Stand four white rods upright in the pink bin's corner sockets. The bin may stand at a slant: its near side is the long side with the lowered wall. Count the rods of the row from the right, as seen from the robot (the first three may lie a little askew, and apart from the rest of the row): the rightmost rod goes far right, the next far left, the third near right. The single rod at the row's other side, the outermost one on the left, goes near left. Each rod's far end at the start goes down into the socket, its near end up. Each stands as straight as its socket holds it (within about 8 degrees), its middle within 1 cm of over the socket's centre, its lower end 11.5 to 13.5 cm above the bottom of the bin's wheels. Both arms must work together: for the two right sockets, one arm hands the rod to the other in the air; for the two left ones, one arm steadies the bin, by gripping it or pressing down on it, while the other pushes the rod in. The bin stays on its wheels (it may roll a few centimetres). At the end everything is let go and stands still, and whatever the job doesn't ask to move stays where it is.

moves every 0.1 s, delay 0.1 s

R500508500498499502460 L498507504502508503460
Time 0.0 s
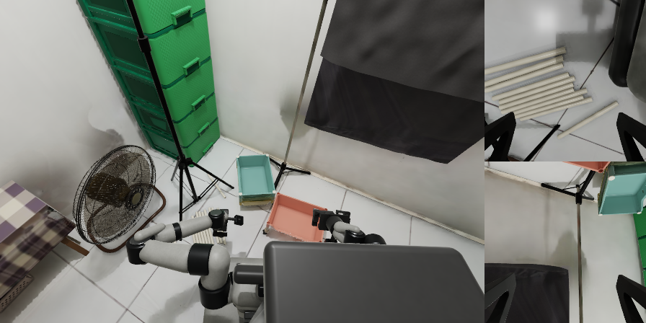C551 R584703352505562578400500507089e616716257 L474768360501600499498499400089e418682309

R499516499495497505460 L495513509504515506460
R500521499493496506464 L495516511505518507460
R500521499493497505484e498513503 L495513514506519507479
R501520499494497506500e497514504 L495514513505519507495e506496507
R499516498496497505500 L494515513505518507500e507496508
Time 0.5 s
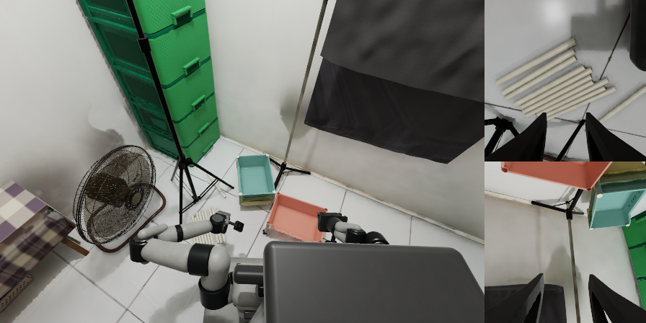C551 R584712352494570571400491501039e615719257 L473777362491599506468503405034e419683311

R499516498495497505500 L495512517507519507500
R500520499494497505500 L497511518508520506500
R499520499494496506500 L497514515507519506500
R501520498494497506500 L495515514506518506500
R501520498494497506500 L496514514506519506500
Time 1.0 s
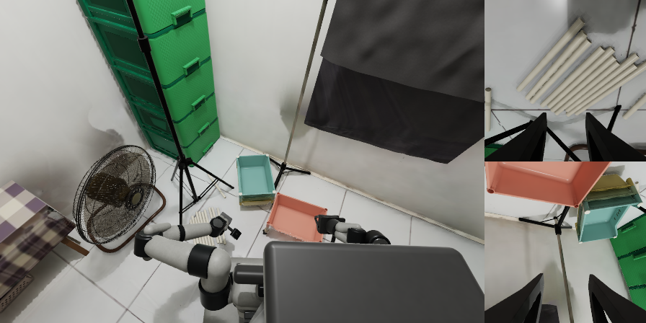C551 R583720351484575565402482496039e614722257 L471785368485597521438507422034e422683314

R501521499493497506500 L496514514506519507500
R500520499493497506500e499508504 L496514514506519507500
R500519499494497505500e499509504 L498514515506520506500
R501516499495497505500 L497514514506519506500
R501517499495497505500 L496514514506519506500
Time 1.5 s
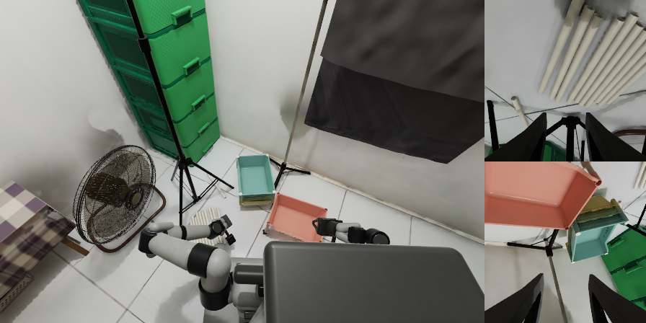C551 R582731350472579554404472492039e614725258 L469793374484592535415505447034e424687317

R500519499494497506500 L498516513506519506500
R500518499495497506500 L498518513506519507500
R501515500495497505500 L500524512504515505500
R501513500496498504500 L502526510502509502500
R500510501497498503500 L503523508501506501500
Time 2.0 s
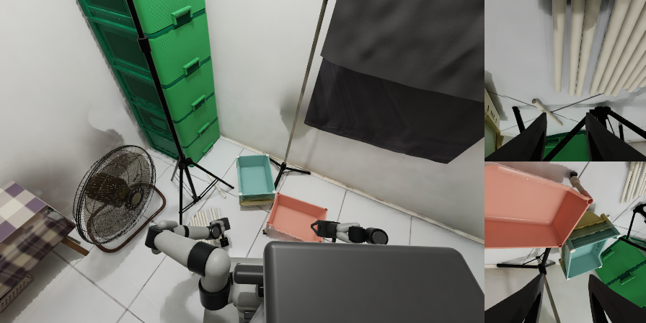C551 R582739350462581545408462491039e614727259 L467804379486587547404500471034e427691321

R500506500498499502500 L504513506501504500500
R501504500499499502500 L503509507
R500505500498499502500 L502509507
R500506500498499502500 L501510506
R501505501 L503508504
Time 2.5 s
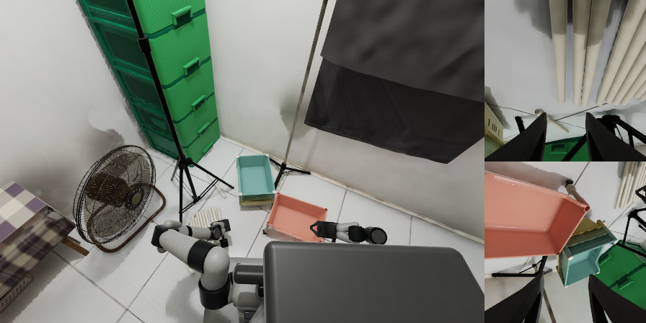C551 R582742349458581542410458490039e614727260 L468811380487587547403499474034e430697324

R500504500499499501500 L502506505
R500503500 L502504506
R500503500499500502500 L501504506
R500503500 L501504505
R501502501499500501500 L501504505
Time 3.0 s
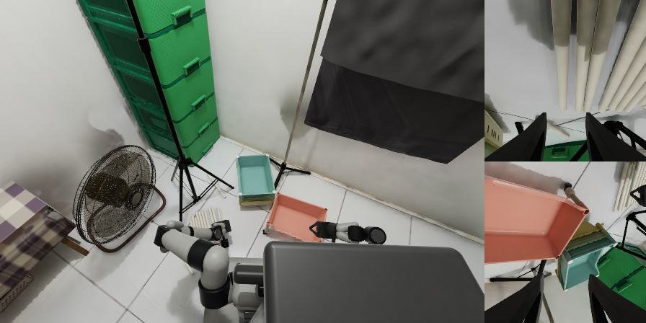C551 R582744349457581540410457490039e614728261 L468814381487587547403499474034e431700325

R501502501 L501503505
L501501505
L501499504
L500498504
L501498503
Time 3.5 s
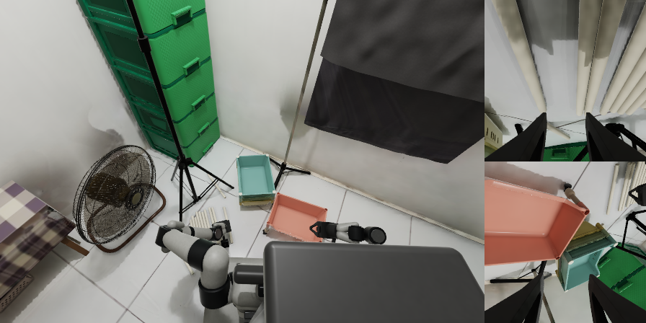C551 R582744349456580540411456490039e614728261 L469815382487587547403499474034e431701325

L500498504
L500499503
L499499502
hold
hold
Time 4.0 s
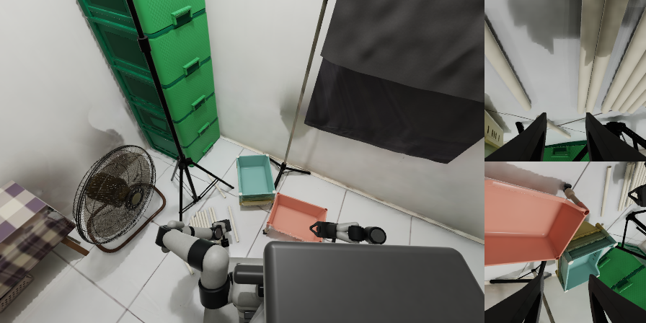C551 R582745349456580540411456490039e614728261 L469814382487587548403500474034e432702326

L514502503
L529504506
L535505507
L534508509
L530512511
L525511509
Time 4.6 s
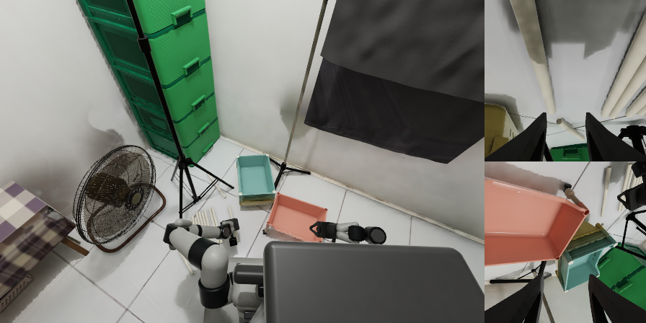C551 R582745349456580540411456490039e614728261 L483817387488587548403500475034e438707330

L515516510
L502520512
L497520512
L501513505
L505511503
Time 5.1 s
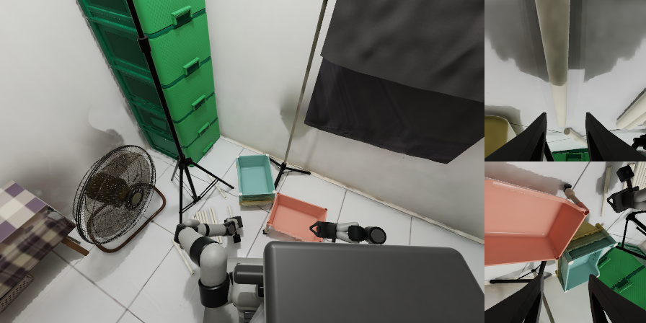C551 R582745349456581540411456490039e614728261 L485825392486587548403499474034e444714332

L502510505
L500511505
L500509503
L502507502
L503505501
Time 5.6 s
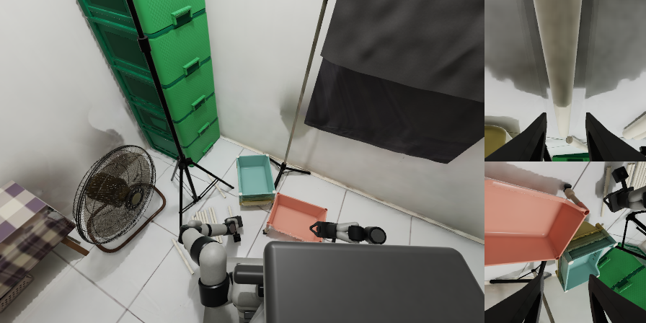C551 R582745349456581540411456490039e614728261 L485829394487587548403500474034e447718333

L502505500
L502506500
L501506500
L502506500
L502504499
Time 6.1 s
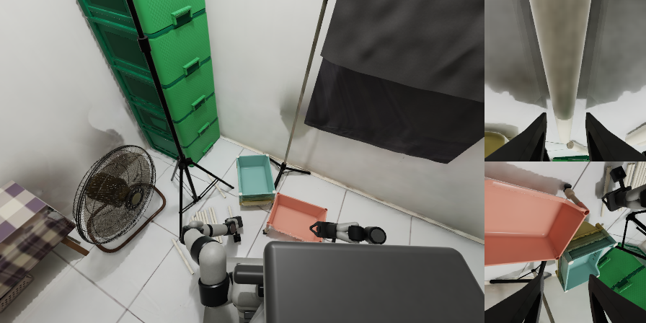C551 R582745349456581540411456490039e614728261 L485831395487587548403500475034e449719333

L502502499
L502501499
L502501499
hold
hold
hold
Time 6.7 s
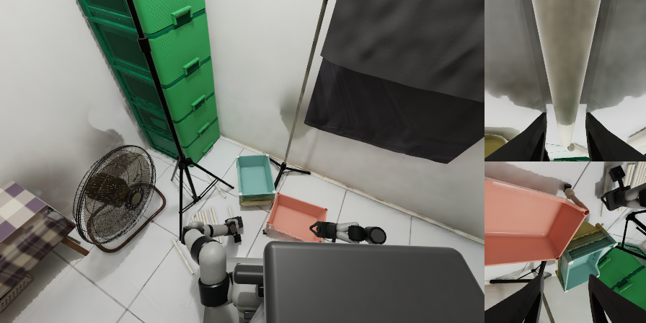C551 R582745349456581540411456490039e615728261 L486832395487587548403500475034e449720333

hold
R495505504496499507500 L500500500500500500467
R490510509492499514500 L500500500500500500467
R490511513490499517500 L500500500500500500481
R490507515491499516500 L500500500500500500487
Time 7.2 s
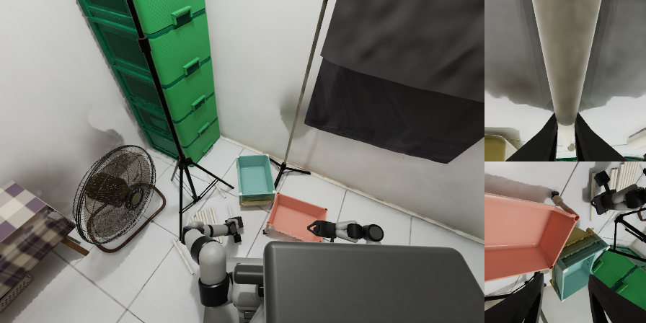C551 R579748351442575531420441493039e616728265 L486832395487587548403500475014e448719333

R491507515492500516500 L500487500500500500487
R490507515492500516500 L500474500500500500487
R491507514492500515500e505494518 L498463502499499500490
R492505514493500514500e505493517 L492460504499497500490
R495503510495500509500 L491470502
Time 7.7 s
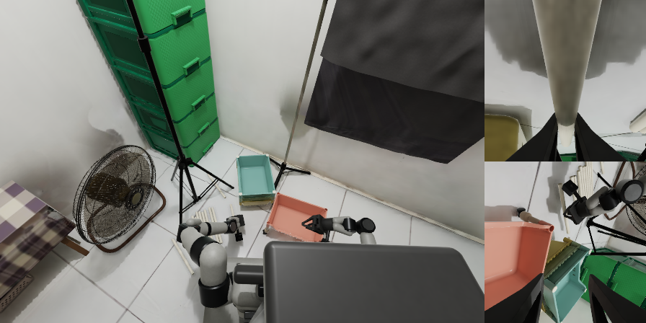C551 R574753357423561520438421501039e618727274 L488822395490587548403502475014e445714333

R492505511493502510500 L497474497494496497490
R489506513491503513500 L503473493488493492490
R486510513488504514500 L506470496487492490490
R486506515488506513500e503490517 L505470501489491490490
R484504515487507512500e504487515 L505477495488491490490
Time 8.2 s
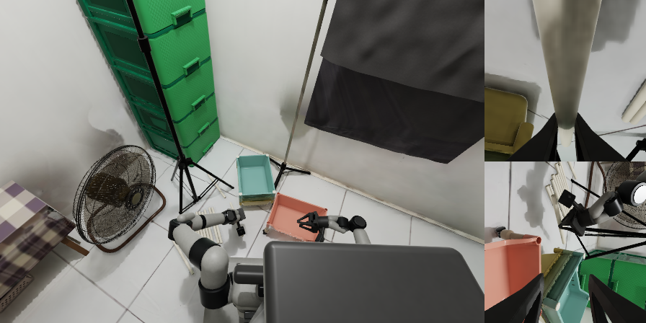C551 R567758362411542514461410521039e619725282 L492807393499595531407511465014e439703333

R485506513487507509500 L506480492487492490490
R485506512486508508500 L507479493487492490490
R484506511485509507500 L507477496487492490490
R484507509484509505500 L508478495487492490490
R483506508484509504500 L508479494487492490490
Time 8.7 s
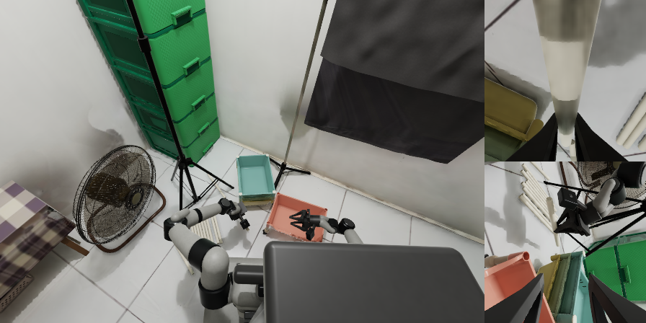C551 R559762368407532518480415548039e620721286 L498797390516598509416518449014e436699332

R481506506484509504500 L507479493487492489490
R481506505484509504500 L507479494487492489490
R481506504484509503500 L506480494487492490490
R481505504483509502500 L507481493486492490490
R481505503483508502500 L508482492486492489490
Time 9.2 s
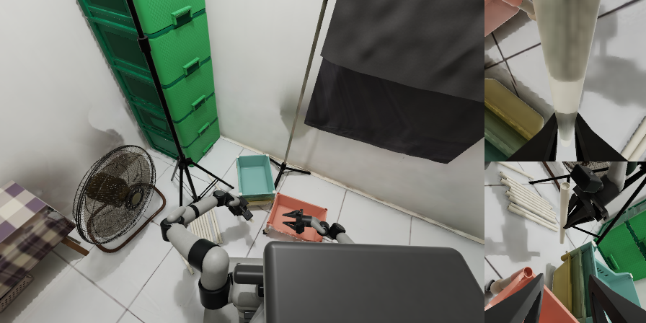C551 R550766372408531525497431573039e621719287 L504785387535593490428520434014e435697331

R481506503483508501500 L507481493486492489490
R481505503483509501500 L507481492486493490490
R480503503483509501500 L508481493487493490490
R481504503483509501500e498505498 L509480493487492489490
R480504503484509502500e497508499 L508480492486492489490
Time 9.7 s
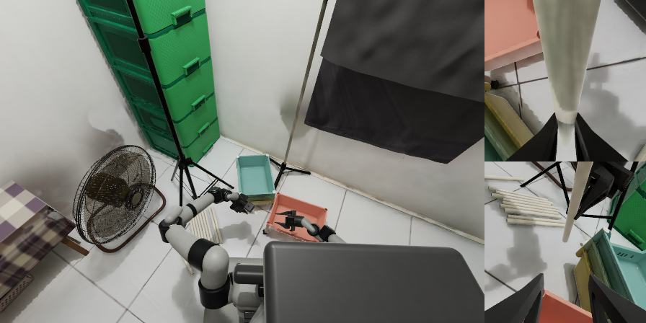C551 R541769374413538531512456589039e621718287 L510775385555580476441516421014e433698331

R479504502484509503500 L507481493486493489490
R478505500482509503500 L509480493486493489490
R480500504485509502500 L509482493487493490490
R482497506489507502500 L507484493489494492490
R485498504490506503500 L505487494492496493490
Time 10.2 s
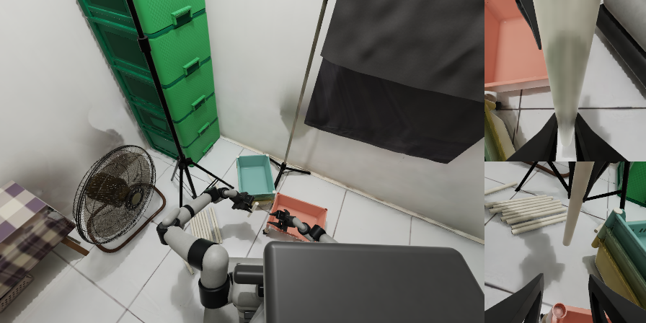C551 R534773375416544533526480594039e619721288 L514767383570564469454508412014e432699330

R490498502494503502500 L502492496495498496490
R491497501496503502500 L501494496495499497490
R491498501495503502500 L502493496495498497490
R490499500494503502500 L502492496495498496490
R491498501495502501500e498498507 L502493497496498497490
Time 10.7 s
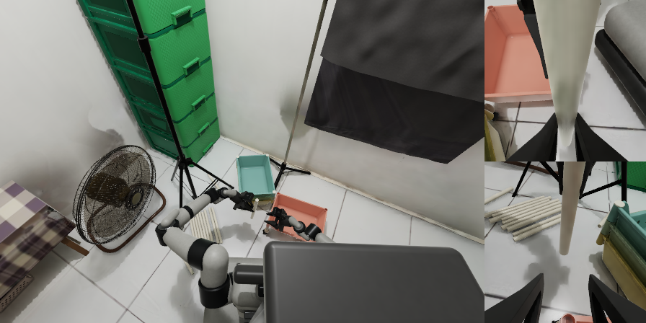C551 R530775376418546533534492594039e618723289 L516762382577556468459503409014e431700329

R492496502496502502500e499497508 L501495497496499497490
R494496504497502501500 L502494497496499497490
R497500504497503500500 L501494497496499497490
R494500501496502501500 L501495497497499498490
R495499500497501502500 L500497497
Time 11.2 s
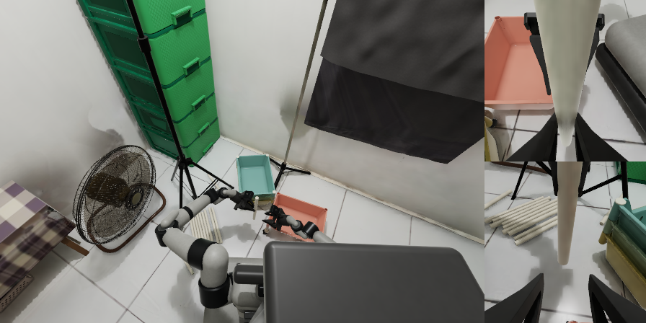C551 R528775377419548533537498593039e617723292 L518760381580551467462501408014e431700328

R496497501 L499498497
R498498501 L499499498
R498498500 L499499498
R498498500 L499499498
R498498500 L499499498
R499498500 L499499498
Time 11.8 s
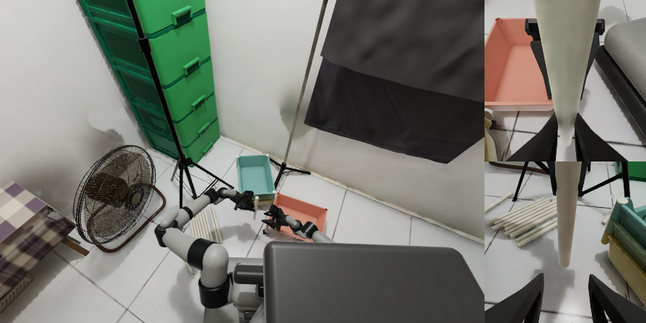C551 R527774377418547533537499593039e617724292 L518760381580550467462500407014e430700328

hold
hold
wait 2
R492500503
R484501505
R478499507
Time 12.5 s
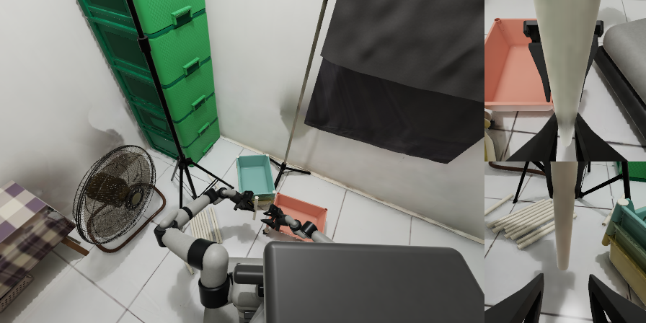C551 R524774378418546533537500593039e615726293 L517760381580550467462500408014e430700328

R479500507
R480499509
R480499509
R488499506501501499461
R496500503501501499461
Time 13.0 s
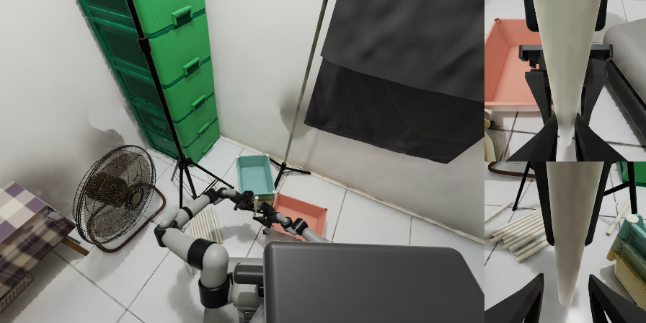C551 R515774381417546533537500593033e610732296 L517759381580550467462500408014e430700328

R501501502501500499475
R502501501501500499486
R502502501501500499487
R502502501501500499487
R501501501 L500500500500500500521
R501501501 L500500500500500500521
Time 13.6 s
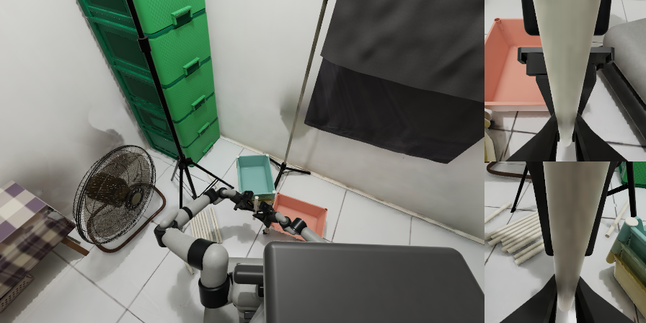C551 R515774381418546533537499593015e609733297 L517760381580550467462500408016e430700328

L500500500500500500518
hold
hold
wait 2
R514495497499501499490 L489500504500501501500
R528490495 L478500507501501502500
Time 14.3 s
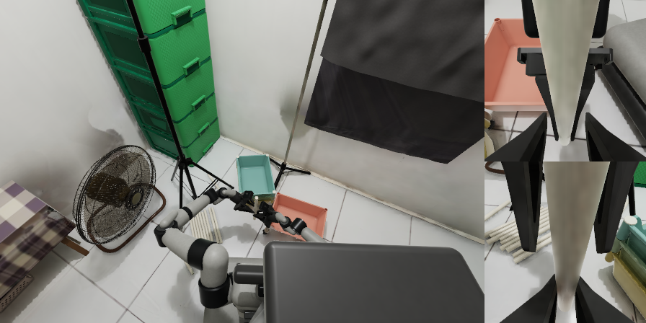C551 R516774380418547533537500593015e611731296 L517759380579550465460499408033e430700328

R538488495499502498490 L470500512502500502500
R524494496 L479501508
R521502501496503497490 L482508503506503506500
R526502509495505496490e508479504 L478514500511507510500
R523501509497504495490e507480505 L483510500508505507500
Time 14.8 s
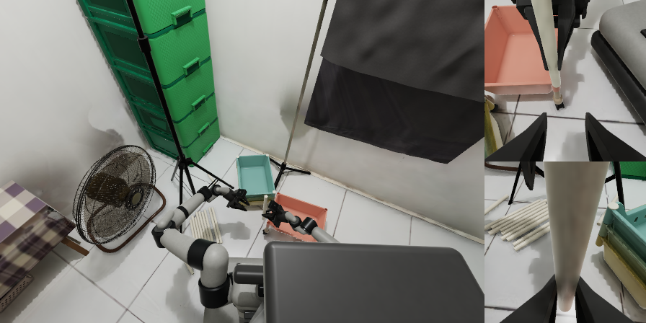C551 R528770380421550535540501591015e617722294 L507761384575557467458503409033e429698327

R525499512497505494490 L485510500508504508500
R527501511495506495490 L483515499511506511500
R522501508497504496490 L488511500508504508500
R525499513498505495490 L489508501509504507500
R528501512495506495490 L486513500512506510500
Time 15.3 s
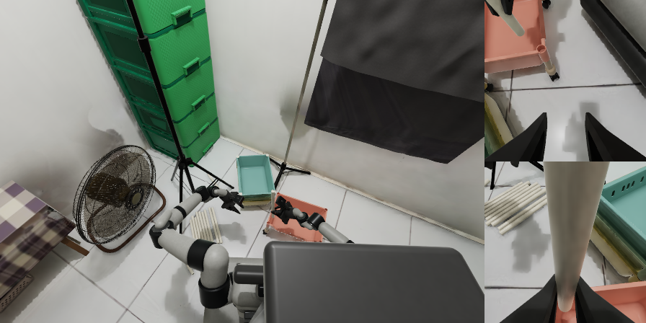C551 R541771385428559537548503588015e620713296 L499767383562572470448509415033e427695325

R537500517495507493490 L481517499514507513500
R538499518495507493490 L481516500514507512500
R521499509496504496490 L490507501509504507500
R521499509496504496490 L489508501509504507500
R527501511495505495490 L485513501512506510500
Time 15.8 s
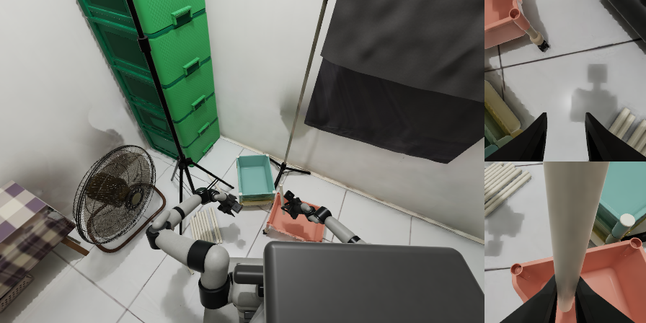C551 R555772391438568539557504582015e621709297 L492774382547586479438515423033e426692324

R535499516495506494490 L481516500513507512500
R534498516494506494490 L481516500513507512500
R519497509496504497490 L489508502509504507500
R518497511497504497490 L489508501509504507500
R524499512496505496490 L485511502512506510500
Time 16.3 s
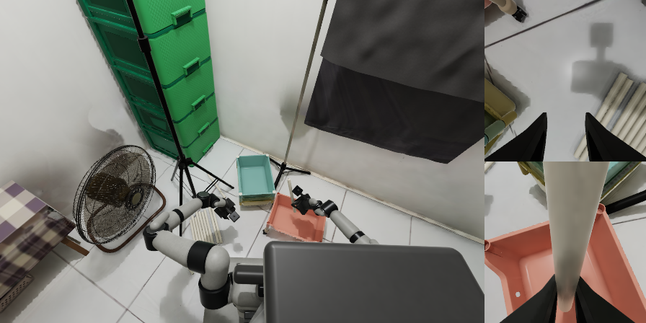C551 R570773396450577538565505576015e621706299 L484781382528596493427517434033e424690321

R519498510497504497490 L489509500508504507500
R520497511497504497490 L489509501508504507500
R524499513495504496490 L485511503512506510500
R534500517495506493490 L483515499514508512500
R532498516495506494490e494505511 L482515499514508512500
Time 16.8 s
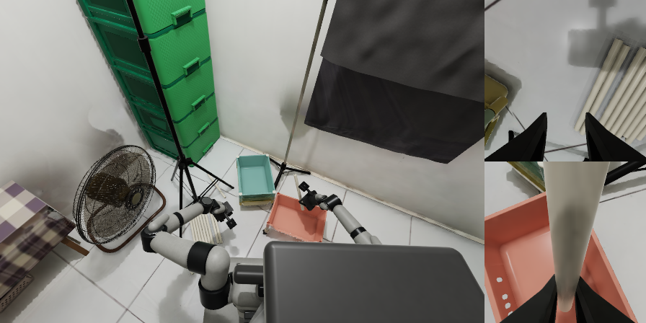C551 R586774402461585536573504568015e619706303 L476788381511599509417514446033e423688319

R514497510497503498490e496506507 L490508500508505506500
R516499510497504498490 L490508501508504506500
R524502511495505495490 L486511502512506510500
R533500515494507494490 L483516498513508512500
R530497516495506495490 L484517497512508511500
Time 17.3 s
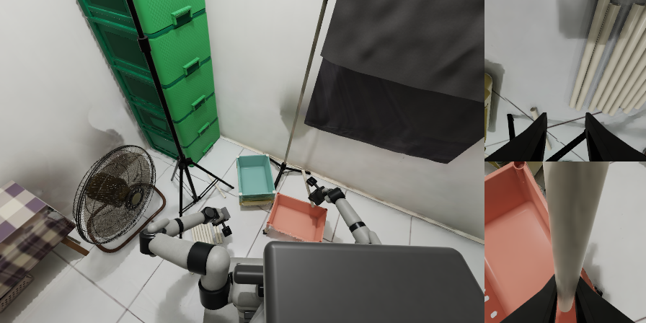C551 R600774407473590533580502560015e616706309 L468794381495596528410508457033e423689317

R527499515495505495490 L483517500513508511500
R526502513495506495490 L484520499513509512500
R518506509496504497490 L491525500509506508500
R510507505498502498490 L498527504504503503500
R506508501498501499490 L504523506503503501500
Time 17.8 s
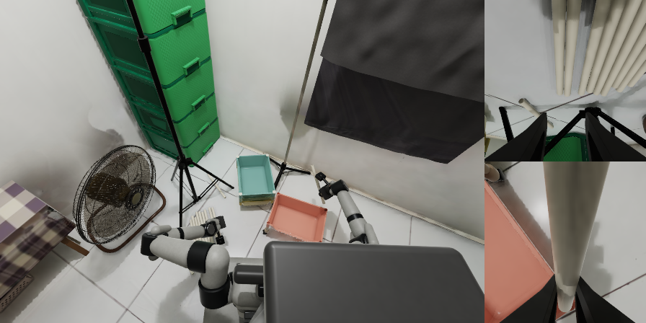C551 R614775412483594528585499553015e612705316 L460804381483588544406499467033e423694317

R502506501 L505513506503503500500
R500505500 L505511505
R498506499 L504511505
R499507498 L504511505
R500507498 L506509504
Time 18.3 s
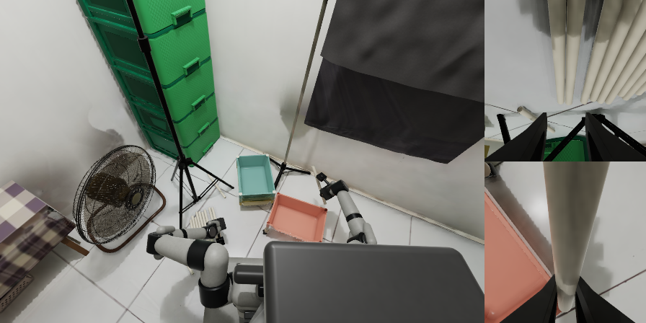C551 R616777412484595528585498553015e611706317 L461810382483587546405499468033e425700319

R501508497 L505507505
R500508497499500500490 L505505505
R500507498 L505505504
R499506498 L504505504
R499506498 L504505504
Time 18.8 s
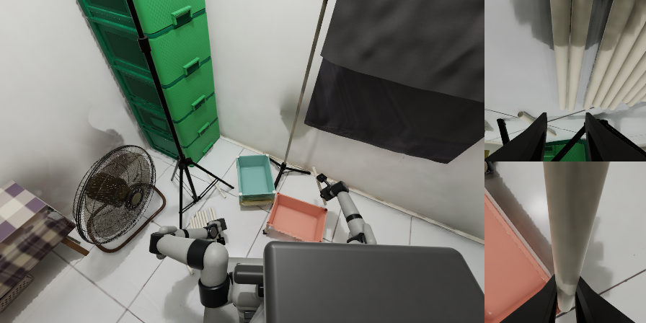C551 R617779412485595528585499553015e611706317 L461813383483587546405499468033e426702320

R499505499 L504504504
R499504499 L504502504
R499503499 L504501503
R499503499 L504500503
R499502500 L504500502
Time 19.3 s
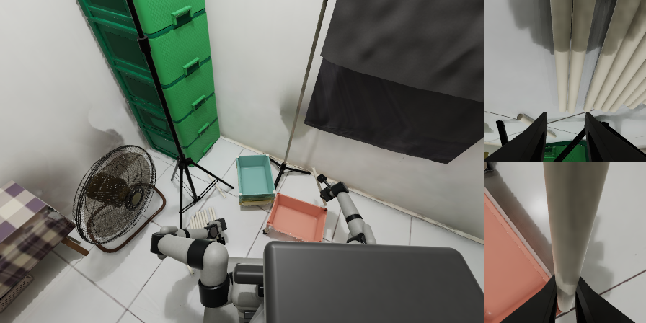C551 R617780411484595527585499553015e611706317 L461814383483587546405499468033e427703320

R499502499 L504500502
R498502499 L502500501
R499502500 L502500501
hold
hold
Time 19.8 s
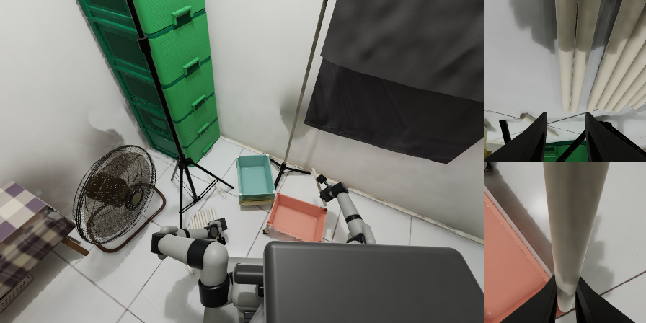C551 R616780411484595527585499553015e611707317 L462814384485587547405500469033e427704321

hold
hold
R500501499 L501514506
R500502499 L503528510
R500503498 L506530507
R503503494 L509528502
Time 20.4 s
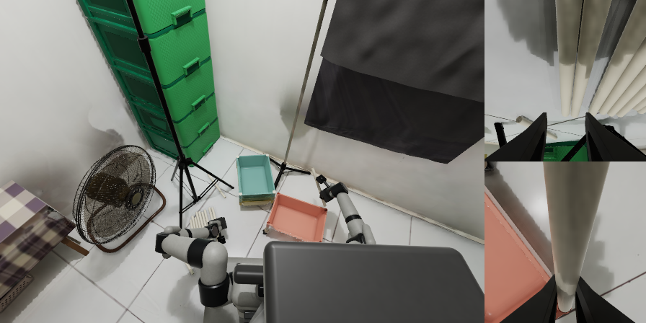C551 R616781411484595527585499553015e612707316 L462822388484586548405500468033e430709323

R505503490 L504525505
R508504489 L500517507
R509505490 L500511505
R505505493 L499506507
R503505495 L498506509
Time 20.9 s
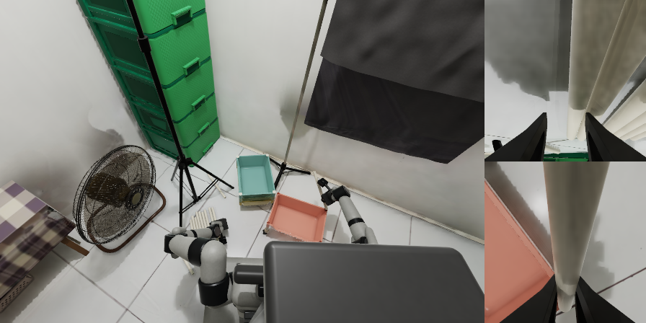C551 R619784407484595527585499553015e613708313 L462829391485586548405500469033e435717325

R502506497 L500507507
R501506497 L503508505
R500506499 L505506502
R500506500 L503503499
R500503499506501505490
